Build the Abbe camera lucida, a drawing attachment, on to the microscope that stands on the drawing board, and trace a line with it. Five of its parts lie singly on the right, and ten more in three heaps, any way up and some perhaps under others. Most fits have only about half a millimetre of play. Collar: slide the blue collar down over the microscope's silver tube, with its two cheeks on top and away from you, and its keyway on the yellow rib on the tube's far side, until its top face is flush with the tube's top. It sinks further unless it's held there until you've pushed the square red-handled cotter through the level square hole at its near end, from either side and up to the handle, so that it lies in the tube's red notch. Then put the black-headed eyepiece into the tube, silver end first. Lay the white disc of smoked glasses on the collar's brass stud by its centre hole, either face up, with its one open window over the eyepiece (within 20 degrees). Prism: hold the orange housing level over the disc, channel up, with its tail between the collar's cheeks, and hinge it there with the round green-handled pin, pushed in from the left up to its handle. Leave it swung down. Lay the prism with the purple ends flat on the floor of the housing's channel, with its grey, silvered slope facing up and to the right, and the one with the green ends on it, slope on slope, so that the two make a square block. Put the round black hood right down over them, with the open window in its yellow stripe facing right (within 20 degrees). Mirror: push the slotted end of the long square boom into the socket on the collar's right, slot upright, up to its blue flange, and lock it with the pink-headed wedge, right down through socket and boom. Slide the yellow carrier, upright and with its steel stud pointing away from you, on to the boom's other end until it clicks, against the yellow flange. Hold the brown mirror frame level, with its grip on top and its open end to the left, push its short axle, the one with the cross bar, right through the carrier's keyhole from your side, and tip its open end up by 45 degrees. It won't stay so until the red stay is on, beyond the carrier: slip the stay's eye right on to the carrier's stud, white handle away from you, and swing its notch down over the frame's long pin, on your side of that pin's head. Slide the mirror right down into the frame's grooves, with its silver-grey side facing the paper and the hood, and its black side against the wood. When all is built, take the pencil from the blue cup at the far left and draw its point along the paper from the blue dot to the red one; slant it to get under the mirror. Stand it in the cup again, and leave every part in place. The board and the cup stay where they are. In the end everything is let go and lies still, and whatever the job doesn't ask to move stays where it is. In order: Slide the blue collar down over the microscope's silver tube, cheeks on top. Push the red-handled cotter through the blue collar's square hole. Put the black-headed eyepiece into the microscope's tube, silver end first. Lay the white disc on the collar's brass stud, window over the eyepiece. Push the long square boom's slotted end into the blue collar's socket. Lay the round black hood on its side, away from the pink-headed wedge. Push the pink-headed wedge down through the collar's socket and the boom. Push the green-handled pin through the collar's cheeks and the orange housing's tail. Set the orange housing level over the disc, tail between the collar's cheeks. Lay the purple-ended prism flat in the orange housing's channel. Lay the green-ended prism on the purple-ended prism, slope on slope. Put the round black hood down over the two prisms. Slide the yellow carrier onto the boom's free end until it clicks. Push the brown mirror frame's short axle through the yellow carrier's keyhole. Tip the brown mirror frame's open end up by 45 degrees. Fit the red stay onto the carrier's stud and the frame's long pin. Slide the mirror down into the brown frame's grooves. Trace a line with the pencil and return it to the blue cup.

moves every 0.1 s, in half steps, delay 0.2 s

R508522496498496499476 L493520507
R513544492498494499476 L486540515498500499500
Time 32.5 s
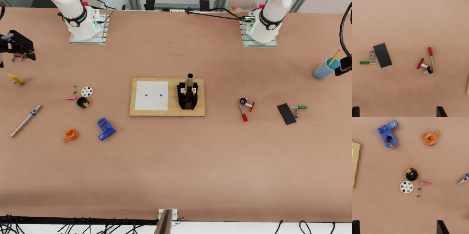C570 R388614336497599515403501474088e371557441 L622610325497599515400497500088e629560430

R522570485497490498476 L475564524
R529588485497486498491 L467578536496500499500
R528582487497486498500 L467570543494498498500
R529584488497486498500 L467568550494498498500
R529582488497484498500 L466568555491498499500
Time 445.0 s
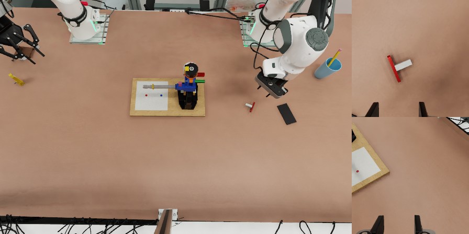C570 R376642359548579463441499419039e346564500 L605697354499600500435499576051e599561450

R445504526
R444504528498502496500
R439504527
R428506529
R446502524
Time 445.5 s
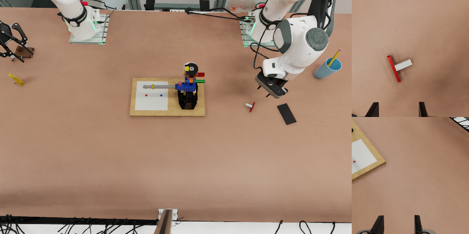C570 R362645363549579462440499420039e346566503 L605697354499600500435499576051e599561450

R442502522
R435502522
R422504523
R440500518
R437504516498502499500
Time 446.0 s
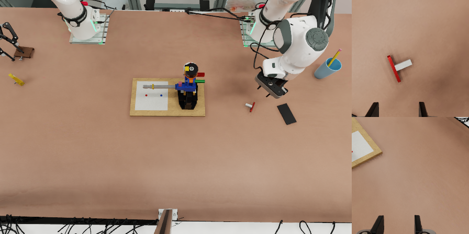C570 R350649367549578462440499420039e347567505 L605697354499600500435499576051e599561450

R431508517
R419516521
R437512516
R432516515
R427520517
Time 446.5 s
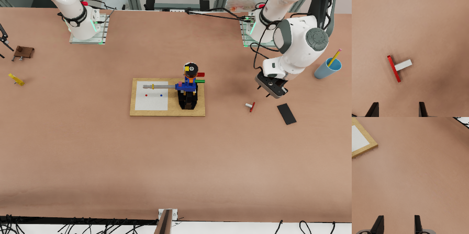C570 R337651371549577459439497421039e346568507 L605697354499600500435499576051e599561450

R415526520
R434520514
R431522514504500501500
R428526515
R417532517
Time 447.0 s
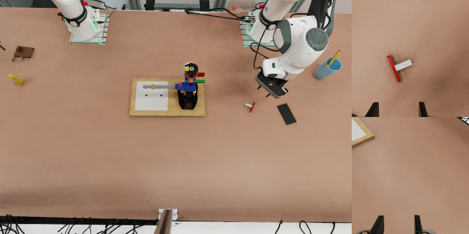C570 R324655376549576459438497421039e345567505 L605697354499600500435499576051e599561450

R436524510
R435524508504500501500
R433528507
R424534510
R441526506
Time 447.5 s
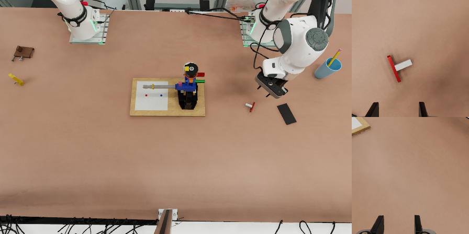C570 R311661380549576458437498422039e342566501 L605697354499600500435499576051e599561450

R441530506
R438534507
R428542508504500501500
R445530504
R444532501
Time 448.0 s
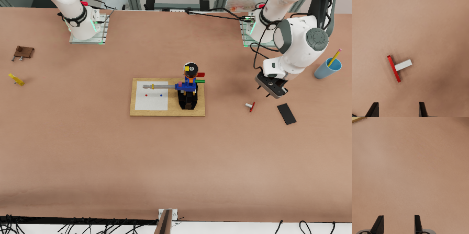C570 R300668384549576458437498423039e338565496 L605697354499600500435499576051e599561450

R445538500
R437548501
R437560501
R436566499
R440568496501502503500
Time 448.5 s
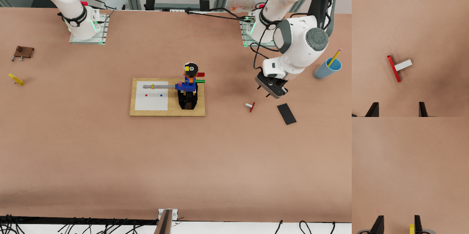C570 R290678388550576459437500423039e331566490 L605697354499600500435499576051e599561450

R452572490
R463576483
R470576476493502500500
R481576471491502499500
R486570467489502498500
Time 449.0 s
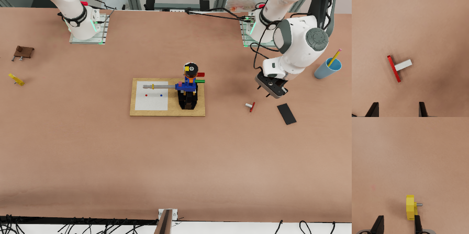C570 R282694393548579462436502423039e321571485 L605697354499600500435499576051e599561450

R490560465491502499500
R490548465491502499500
R486530467493502500500
R484522470494502501500
R483518472495504504500
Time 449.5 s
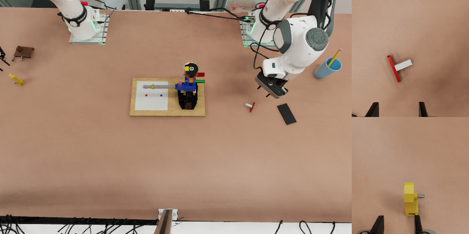C570 R282707392550577460436502423039e312579487 L605697354499600500435499576051e599561450

R483518475495504504500
R486516474
R489518476
R490518475
R490518475
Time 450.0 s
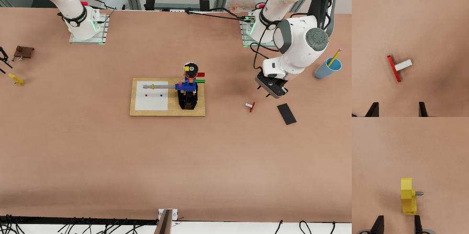C570 R282711391550577459435501424039e309582487 L605697354499600500435499576051e599561450

R489514476
R488508475
R487502477
R485500478
R484498477
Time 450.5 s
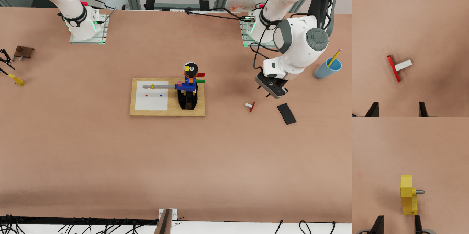C570 R283714391550576459435501424039e307584487 L605697354499600500435499576051e599561450

R484498477
R487498480
R491498485
R494498491
R498498496
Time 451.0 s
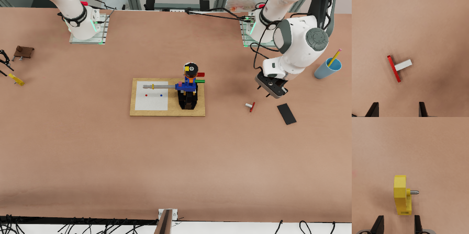C570 R282714389548577458435499424039e307584487 L605697354499600500435499576051e599561450

hold
hold
hold
hold
R506506499
R509512497
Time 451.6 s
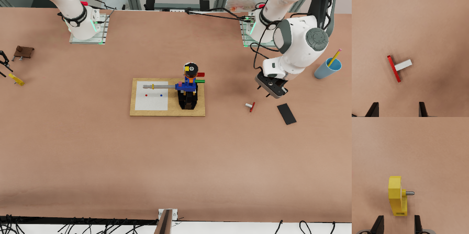C570 R281714388548576457435499424039e306585487 L605697354499600500435499576051e599561450

R515522491501498498500
R522530485
R524536485
R523536484
R518528490
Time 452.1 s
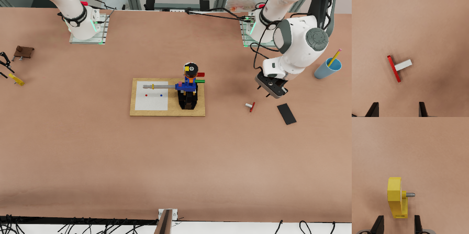C570 R283716386549576458435499424039e305587486 L605697354499600500435499576051e599561450

R516522494
R514520497
R513518499
R512516500
R513518499
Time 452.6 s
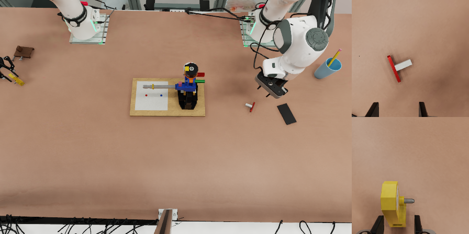C570 R285720384550576457435499424039e302590485 L605697354499600500435499576051e599561450

R514518497
R513518499
R512514500
R509510504
R507506507
